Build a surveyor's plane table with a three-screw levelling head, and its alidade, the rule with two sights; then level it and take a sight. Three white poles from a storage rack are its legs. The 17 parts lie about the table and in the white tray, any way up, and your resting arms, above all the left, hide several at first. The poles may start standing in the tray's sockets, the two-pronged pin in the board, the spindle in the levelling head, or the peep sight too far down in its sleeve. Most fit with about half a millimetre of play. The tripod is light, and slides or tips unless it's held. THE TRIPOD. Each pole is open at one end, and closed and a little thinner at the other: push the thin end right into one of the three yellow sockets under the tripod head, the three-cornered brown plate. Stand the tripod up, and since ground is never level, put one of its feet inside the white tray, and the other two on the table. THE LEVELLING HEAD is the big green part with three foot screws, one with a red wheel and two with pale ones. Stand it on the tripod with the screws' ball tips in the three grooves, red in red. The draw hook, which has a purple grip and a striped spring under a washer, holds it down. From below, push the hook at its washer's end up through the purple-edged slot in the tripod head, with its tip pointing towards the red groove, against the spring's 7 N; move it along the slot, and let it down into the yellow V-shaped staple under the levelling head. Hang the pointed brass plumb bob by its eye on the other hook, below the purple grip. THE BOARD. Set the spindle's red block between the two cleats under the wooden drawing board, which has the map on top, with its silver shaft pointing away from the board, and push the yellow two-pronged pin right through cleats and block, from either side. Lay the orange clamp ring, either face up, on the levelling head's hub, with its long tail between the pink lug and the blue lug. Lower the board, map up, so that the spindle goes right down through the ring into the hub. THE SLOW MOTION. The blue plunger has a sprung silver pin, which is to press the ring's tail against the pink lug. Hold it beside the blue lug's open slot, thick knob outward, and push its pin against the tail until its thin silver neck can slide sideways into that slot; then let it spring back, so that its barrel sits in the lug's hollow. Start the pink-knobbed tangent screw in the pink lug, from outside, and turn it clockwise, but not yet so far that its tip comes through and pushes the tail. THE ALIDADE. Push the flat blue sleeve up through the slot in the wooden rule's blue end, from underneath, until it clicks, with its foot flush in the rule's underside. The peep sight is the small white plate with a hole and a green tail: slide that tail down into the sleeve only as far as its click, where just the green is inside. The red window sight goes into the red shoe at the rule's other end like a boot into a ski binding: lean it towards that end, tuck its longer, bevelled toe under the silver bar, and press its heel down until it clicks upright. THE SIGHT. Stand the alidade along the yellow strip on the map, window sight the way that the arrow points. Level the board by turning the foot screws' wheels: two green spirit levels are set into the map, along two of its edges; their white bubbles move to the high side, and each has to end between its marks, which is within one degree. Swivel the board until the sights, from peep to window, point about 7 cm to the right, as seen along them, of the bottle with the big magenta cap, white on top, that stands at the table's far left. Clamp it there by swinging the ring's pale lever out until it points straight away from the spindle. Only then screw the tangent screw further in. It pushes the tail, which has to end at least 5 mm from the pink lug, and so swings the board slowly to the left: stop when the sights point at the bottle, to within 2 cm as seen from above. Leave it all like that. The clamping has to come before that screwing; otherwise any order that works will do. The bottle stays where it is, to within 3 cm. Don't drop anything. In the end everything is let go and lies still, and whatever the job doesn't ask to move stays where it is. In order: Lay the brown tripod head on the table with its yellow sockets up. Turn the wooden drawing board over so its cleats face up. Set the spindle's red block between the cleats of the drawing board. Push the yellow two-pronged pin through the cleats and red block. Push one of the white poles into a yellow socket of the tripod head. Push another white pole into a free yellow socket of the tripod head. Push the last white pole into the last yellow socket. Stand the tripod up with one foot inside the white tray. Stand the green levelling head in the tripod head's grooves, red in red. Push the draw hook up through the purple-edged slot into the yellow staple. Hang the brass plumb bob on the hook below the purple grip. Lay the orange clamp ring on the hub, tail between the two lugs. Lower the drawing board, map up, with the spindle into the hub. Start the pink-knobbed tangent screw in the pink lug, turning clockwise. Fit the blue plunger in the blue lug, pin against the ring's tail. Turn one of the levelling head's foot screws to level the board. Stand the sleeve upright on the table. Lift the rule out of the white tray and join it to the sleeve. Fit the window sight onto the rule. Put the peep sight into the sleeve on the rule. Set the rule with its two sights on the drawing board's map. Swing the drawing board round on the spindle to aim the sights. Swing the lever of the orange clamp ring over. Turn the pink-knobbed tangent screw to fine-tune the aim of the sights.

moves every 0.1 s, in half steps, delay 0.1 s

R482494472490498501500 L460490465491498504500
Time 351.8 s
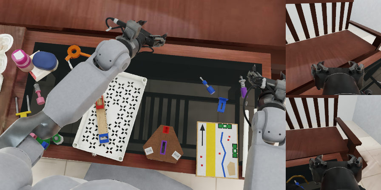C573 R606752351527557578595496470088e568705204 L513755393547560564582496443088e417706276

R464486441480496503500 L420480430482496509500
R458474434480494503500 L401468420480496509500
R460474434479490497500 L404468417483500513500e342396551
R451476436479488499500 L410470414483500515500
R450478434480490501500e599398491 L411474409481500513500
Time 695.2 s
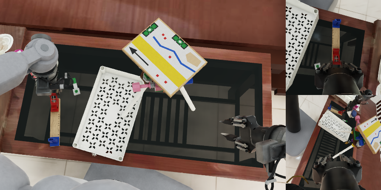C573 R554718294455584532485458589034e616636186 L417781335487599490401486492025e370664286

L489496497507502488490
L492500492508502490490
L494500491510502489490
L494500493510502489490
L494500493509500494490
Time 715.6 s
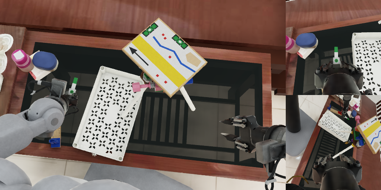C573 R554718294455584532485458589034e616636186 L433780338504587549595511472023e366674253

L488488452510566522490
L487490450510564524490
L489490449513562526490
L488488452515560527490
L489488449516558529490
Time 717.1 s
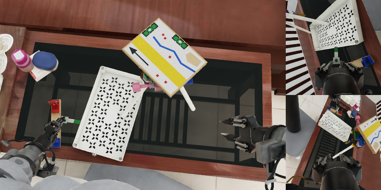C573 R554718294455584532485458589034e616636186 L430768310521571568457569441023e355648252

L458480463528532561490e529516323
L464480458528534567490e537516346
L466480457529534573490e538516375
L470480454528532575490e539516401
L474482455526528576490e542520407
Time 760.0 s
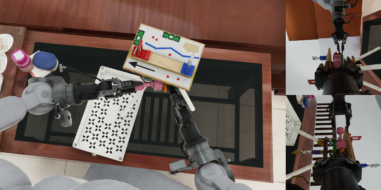C573 R519725328463499593501400499010e600679203 L500718324599500513501600496046e366671266

L501500498406502489500
L503500495406502487500
L501500498404502488500
L501500498402502490500e499464546
L501500496398502489500e500466541
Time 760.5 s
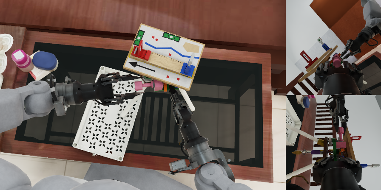C573 R519725328463499593501400499010e600679203 L500718325599500513510559420046e365665274

L503498495393502486500
L501498496386502484500
L501496496382502483500
L500494498380500483500
L500492500380500483500
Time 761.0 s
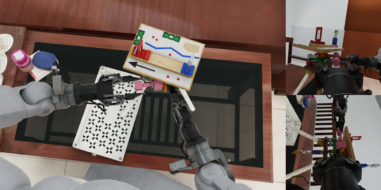C573 R519725328463499593501400499010e600679203 L500719325599501512512475404046e365660280

L501490498388500483500e498504492
L502494500403500486500e499508490
L500496502406500487500
L500498502406500487500
L499500504406500489500
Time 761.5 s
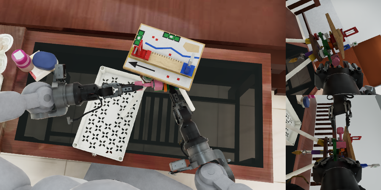C573 R519725328463499593501400499010e600679203 L500718324599500512503404471046e365660280

L499502502447500495500
L499500502489500499500
hold
hold
hold
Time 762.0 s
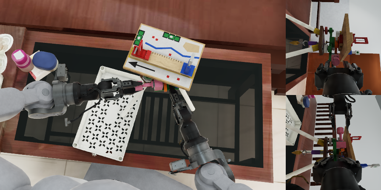C573 R519725328463499593501400499010e600679203 L500718324599500511499400503046e365660280

hold
L500500502500498500460
L502500501500498500460
L501500498500500500467
L501500498500500500475
L501500498500500500475
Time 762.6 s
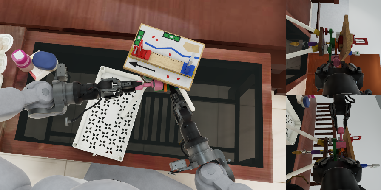C573 R519725328463499593501400499010e600679203 L499718325599500512499400503026e365660280

L501500498500500500475
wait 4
L502500500543500506490
L502500500585500511490
L500500500596500510490
L500500500596500510490
L500500500594500511490
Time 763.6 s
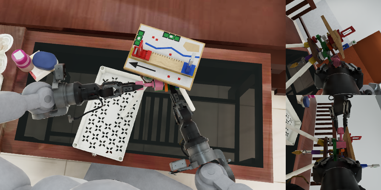C573 R520725328463499593501400499010e600679203 L500718325599500512506417445026e365661279

L500500500594500513490
L500500500596500512490
L500500500594502511490e500514484
L500500500594502511490e499522473
L500500500596500510490
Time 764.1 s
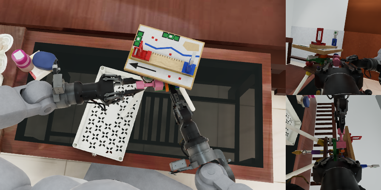C573 R520725328463499593501400499010e600679203 L501718325599500511511494401026e365663277

L500500500596498510490
L500500500596500510490
L500500500600500511490e506544443
L500500500606500512490e509548440
L498500500611498513490e510540450
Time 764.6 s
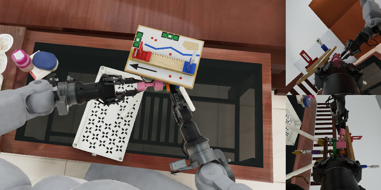C573 R520725328463499593501400499010e600679203 L501718324599500512508572431026e366670269

L498500500615500514490e509528465
L500500500619500515490e507518480
L500500500621500514490
L500500498576500507490
L498500499525502502490
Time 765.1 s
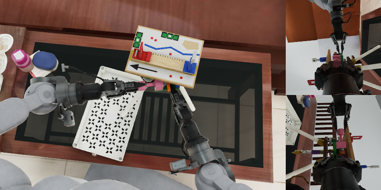C573 R520725328463499593501400499010e600679203 L502718324599500513498599513026e368675263

hold
hold
hold
L500500500534500506490
L500500500570500509490
L500498500581500510490
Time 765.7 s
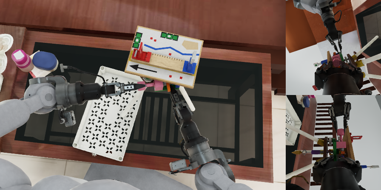C573 R519725328463499593501400499010e600679203 L501718324599500512495592538026e368676262

L502500500579500509490
L502498500543500506490
L500498500508500500490e498496507
hold
hold
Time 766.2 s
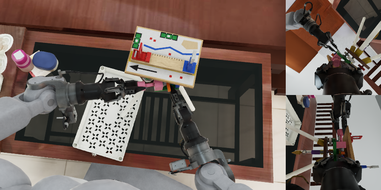C573 R519725328463499593501400499010e600679203 L501719324599500512491568573026e368675263

hold
hold
R500500500500500500515 L500500500500500500519
R500500500500500500515 L500500500500500500519
R500502500500500500512 L500500500500500500515
R501508498 L499500504
